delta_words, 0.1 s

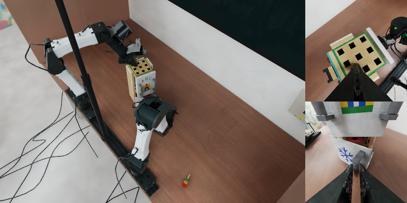R -8 1004 694, -44 31 84, 89 2 46, 13. L -86 783 806, 57 82 -3, -6 1 -100, 0. Camera 1070, 0 81 59, 100 0 0

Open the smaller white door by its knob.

R left 14 up 1 near 16 tipnear 1 tipright 1 close 1 L left 7 down 29 away 3 tipnear 1 ccw 1 tipleft 6
